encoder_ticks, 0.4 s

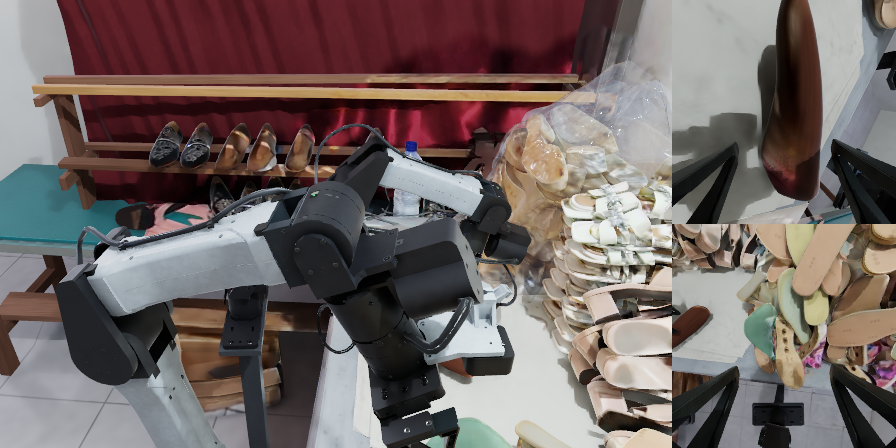R joints -12 76 97 -85 -7 -10, 269 -268 305, 45 2 -89, 0 -100 -3, 98. L joints -2 136 116 -89 24 61, 382 147 58, -33 -38 -86, -77 -42 48, 97. Camera 159 -651 763, 2 85 -52, 100 -3 0
1908,2914,3153,1084,1971,1930,98,2021,3601,3370,1032,2316,2737,97

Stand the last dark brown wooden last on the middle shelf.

1908,2914,3153,1084,1971,1930,98,2003,3598,3309,1077,2312,2715,96
